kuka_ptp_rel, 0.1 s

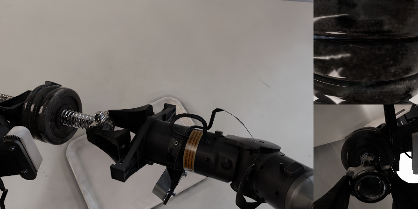R joints 28 102 -52 -57 -47 -118, 295 81 190, 25 94 -24, -83 34 44, 46. L joints -4 85 -15 22 -51 62, 343 223 147, 90 -31 -30, -36 -16 -92, 23. Camera 92 -18 647, 48 5 -88, 11 -99 0

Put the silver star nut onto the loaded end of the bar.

R: GRIP(34.4)
L: PTP_REL {A1 0.01, A2 0.00, A3 0.00, A4 -0.05, A5 0.03, A6 -0.01}
L: GRIP(0.0)
